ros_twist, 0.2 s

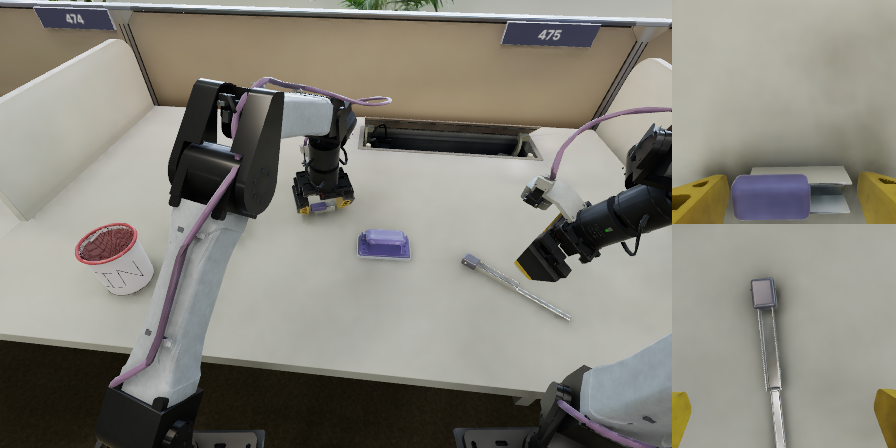R 272 -296 95, 35 34 -87, 67 -75 -3, 94. L 474 56 13, 19 5 -98, 25 -97 0, 67. Camera -89 33 505, 72 -1 -70, -1 -100 0

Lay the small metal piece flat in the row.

right_twist: {linear: {x: 0.000, y: 0.000, z: 0.000}, angular: {x: 0.00, y: 0.00, z: 0.00}}
right_gripper: {position: 0.094}
left_twist: {linear: {x: -0.001, y: 0.002, z: 0.002}, angular: {x: 0.00, y: 0.00, z: 0.00}}
left_gripper: {position: 0.059}
